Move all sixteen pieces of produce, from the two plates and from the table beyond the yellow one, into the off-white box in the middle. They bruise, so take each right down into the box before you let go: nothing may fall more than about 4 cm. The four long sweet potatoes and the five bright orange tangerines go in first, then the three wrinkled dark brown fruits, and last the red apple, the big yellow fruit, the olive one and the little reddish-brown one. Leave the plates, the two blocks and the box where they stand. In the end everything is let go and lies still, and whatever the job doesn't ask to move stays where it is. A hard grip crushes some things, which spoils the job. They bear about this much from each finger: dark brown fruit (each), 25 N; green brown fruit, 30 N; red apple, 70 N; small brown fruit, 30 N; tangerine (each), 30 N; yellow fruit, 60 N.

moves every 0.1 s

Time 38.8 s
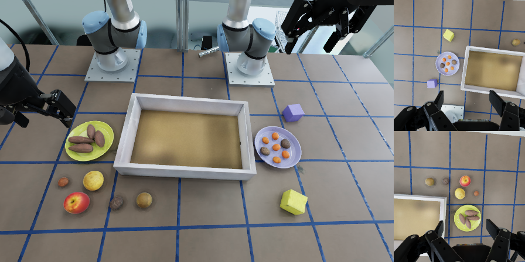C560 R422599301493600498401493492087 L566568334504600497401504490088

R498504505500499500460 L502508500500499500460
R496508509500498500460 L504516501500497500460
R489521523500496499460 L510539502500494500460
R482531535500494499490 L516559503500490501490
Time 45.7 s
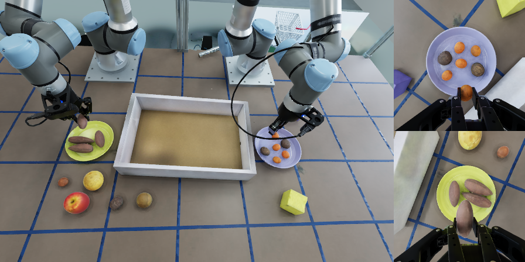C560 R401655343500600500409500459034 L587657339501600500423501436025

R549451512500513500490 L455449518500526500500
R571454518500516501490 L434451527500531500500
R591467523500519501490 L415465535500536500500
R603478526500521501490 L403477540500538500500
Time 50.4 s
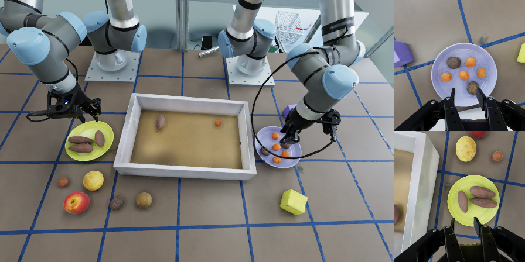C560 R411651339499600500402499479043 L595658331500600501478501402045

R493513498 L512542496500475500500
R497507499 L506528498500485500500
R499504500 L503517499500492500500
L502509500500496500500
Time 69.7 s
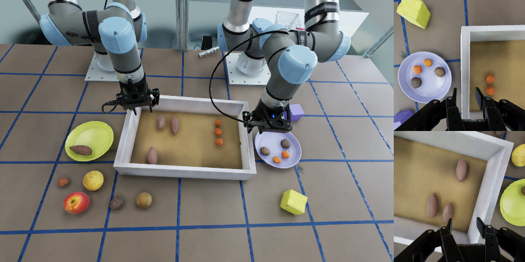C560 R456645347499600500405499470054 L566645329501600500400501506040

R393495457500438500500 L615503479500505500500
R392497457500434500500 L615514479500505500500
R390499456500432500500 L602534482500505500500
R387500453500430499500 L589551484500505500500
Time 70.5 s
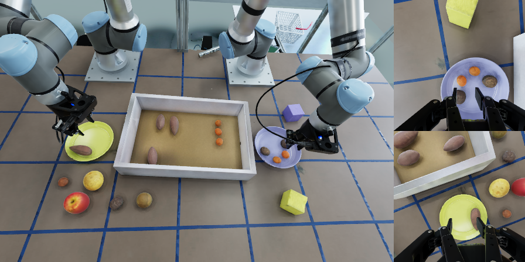C560 R410647327500600500473500404054 L605661322501600499401501513040

R439524475500462500500 L507530500
R461524484500475500500 L503518501
R478517491500486500500 L502511501
R489511495500493500500 L501506501
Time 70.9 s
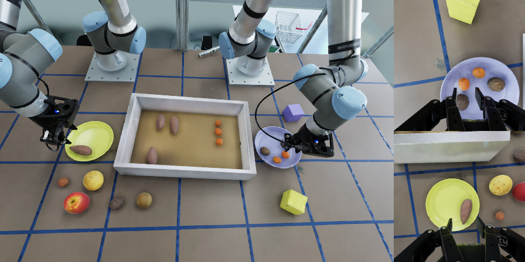C560 R398652322500600500498500400054 L606666322501600499401501514040

R494506497500497500500 L501504501
R497503499 L501502500
hold
hold
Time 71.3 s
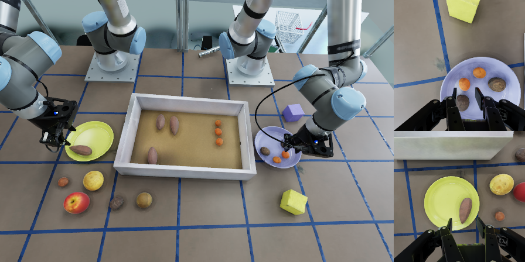C560 R397653322500600500500500400054 L606667322501600500401501514040

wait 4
R502505498 L500508500500495500500
R503511497 L500516500500490500500
R506524494 L500525500500490500500
R508535491500501500500 L499532501500492500500
R508541492 L499530501500495500500
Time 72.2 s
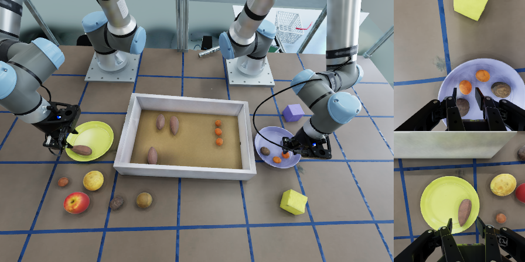C560 R398658321500600500499500400054 L606672322501600500400501507040

R507544493 L499525501
R505542496 L499518501
R503539498 L499512500
R502533499 L499507500500500500486
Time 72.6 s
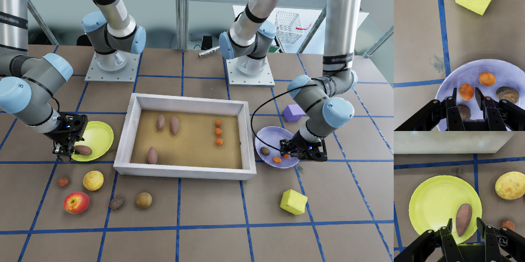C560 R399668319500600500499500400054 L606677322501600499400501505040

R502528500 L499503500500500500486
R501520500 L499501501500500500486
R501514500 L498501501
R501509500 L498491501500500500494
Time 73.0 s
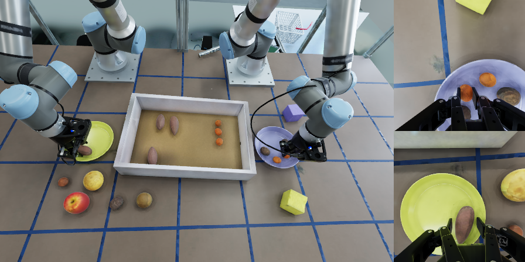C560 R399674319500600500499500400054 L606678322501600499400501505026

R501506500 L499482501
R501503500500501500462 L499463501
R501501500500501500462 L499447500
R501500500500501500462 L500446499
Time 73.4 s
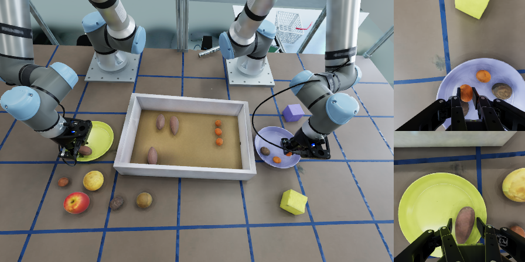C560 R399675319500600500498500400050 L606671322501600500400501505026

L500451499
R501491500500500500472 L500464499
R501482500500500500476 L500475500
R501463500500500500476 L500485500
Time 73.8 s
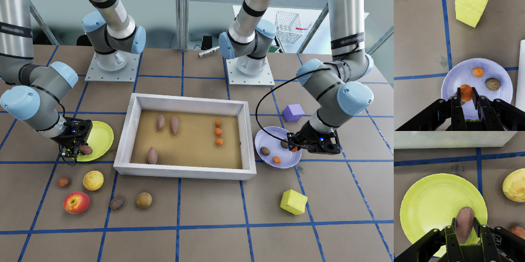C560 R400674320500600501498501400041 L606662322501600500400501505026

R500446498499500500476 L500491500
R500446498 L500495500
R500450499 L500497500
R500463499 L501498499
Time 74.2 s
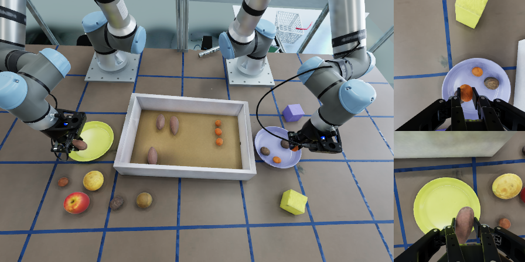C560 R400662319500600500498500400041 L606660322501600500400501505026

R500474499 L501498499
R500484499 L501499500
R499490499 L500500500
R499494499
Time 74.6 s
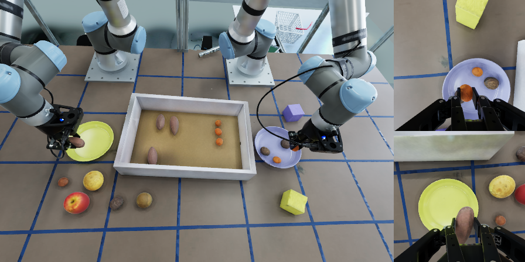C560 R400658320500600500498500400041 L606660322501600499400501505026

R499496499
R499497498
R499497498
R500498499
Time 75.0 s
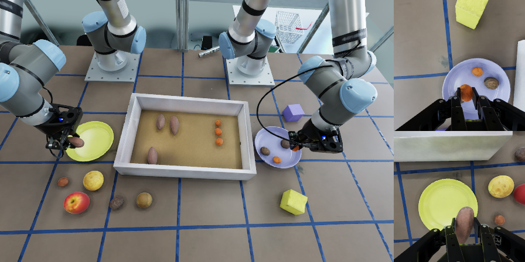C560 R400657319500600500498500400041 L606659322501600499400501505026

hold
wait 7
R501493500500504500490 L500492500
R501485500500509500490 L500485500
R521472498500521500490 L488468500
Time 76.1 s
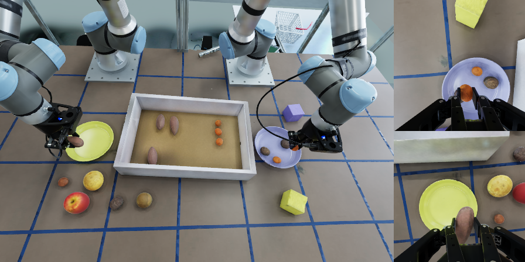C560 R400656319500600500494500400040 L606659322501600500400501505026

R540461496500532500490 L477452499
R568462494500545500490 L451450500500499500500
R590467493500555500490 L428453500
R606477492500564500490 L408465501
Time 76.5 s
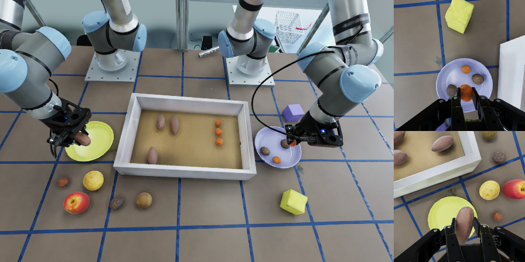C560 R414647318500600500462500408040 L596648322501600500400501505026

R616485491500570500490 L396476501
R621492491500573500490 L389486502500498500500
R627497491500576500490 L385492502
R632504491500574500490 L385505502
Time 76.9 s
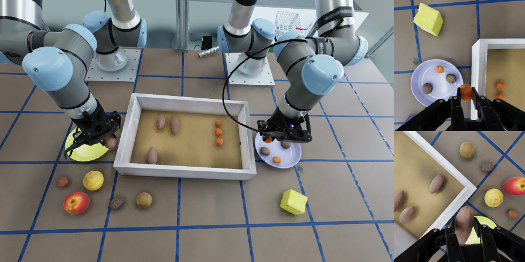C560 R438644316500600500421500438040 L570644322500600500400500503026

R638510491500573500490 L386516503
R636527491500564500490 L399539503
R633543491500556500490 L412557502
R612561493500542500490 L435569501
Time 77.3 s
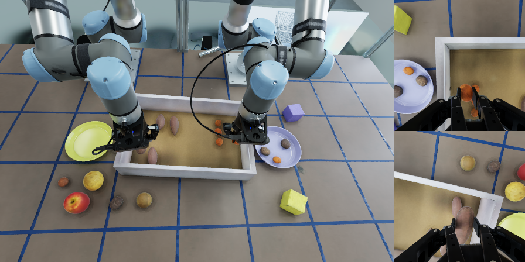C560 R467649314500600500401500483040 L545652322500600500400500503026

R588574495500528500490 L455575501
R557573498500516500490 L473571502
R533569499500508500490 L485564501
R518554500500504500490 L493549501
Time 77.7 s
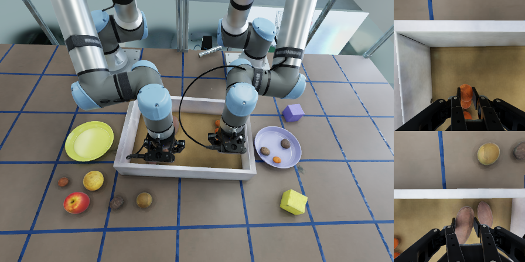C560 R484666313500600500400500501040 L536669322500600500400500503026

R508542500 L497537501
R503528501500501500514 L499523500499499500514
R501518501500500500510 L499514500499499500514
R500510501500500500510 L500507500500500500514
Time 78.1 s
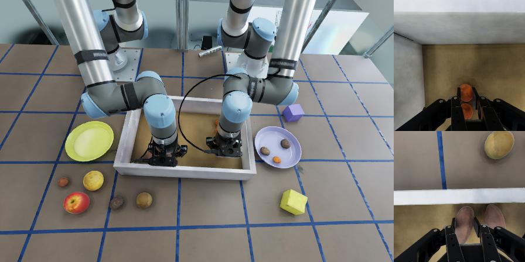C560 R485673313500600500400500502041 L536676323500600500400500502030

R500506501500500500510 L500503500500500500514
R500504500501500500510 L500502500500500500506
R500503500
R500502500
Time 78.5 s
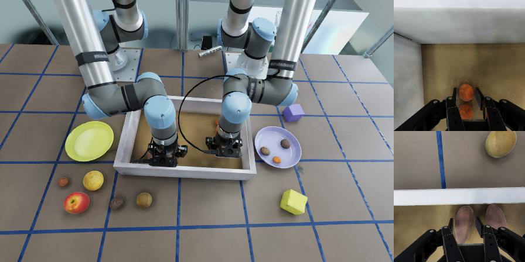C560 R485674313500600500400500502050 L536677323500600500400500502040

hold
hold
hold
hold
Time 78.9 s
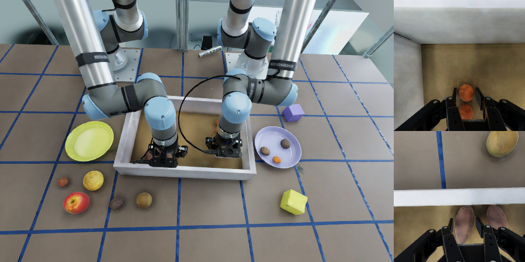C560 R485675313500600501400500502050 L536677323500600500400500502040

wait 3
R500493500 L500492500
R500486500 L500484500
R500465500 L502461500
R499445499 L504439498
R492425492499501500500 L519421496
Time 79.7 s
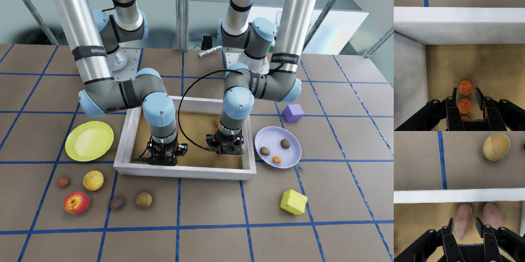C560 R485668313500600501400500502050 L536670323501600500400501502040

R484411485499503500500 L534408494
R468413469499508500500 L559416492500499500506
R453419456499513500500 L580427490500498500506
R439439443500520500500 L597449489500498500506
